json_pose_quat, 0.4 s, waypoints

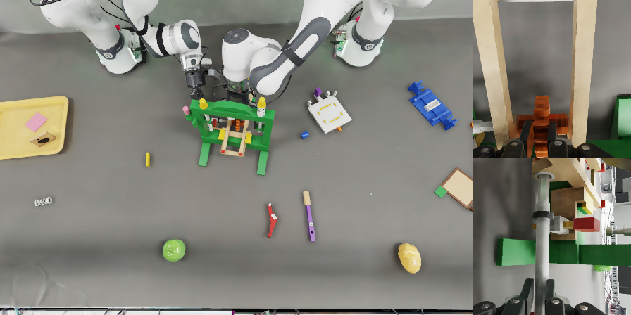R 312 -143 62, 90 11 -41, 42 -7 90, 12. L 340 8 86, 23 -2 -97, 15 99 1, 15. Camera 827 39 1061, -32 -4 -95, 0 100 -4
{"right": {"position": [0.312, -0.143, 0.062], "rotation": [0.334, 0.595, 0.593, 0.427], "gripper": 0.012}, "left": {"position": [0.340, 0.008, 0.086], "rotation": [0.116, 0.075, 0.990, -0.001], "gripper": 0.015}}

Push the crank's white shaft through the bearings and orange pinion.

{"right": {"position": [0.316, -0.129, 0.063], "rotation": [0.333, 0.595, 0.593, 0.428], "gripper": 0.000}, "left": {"rotation": [0.116, 0.076, 0.990, -0.001], "gripper": 0.000}}
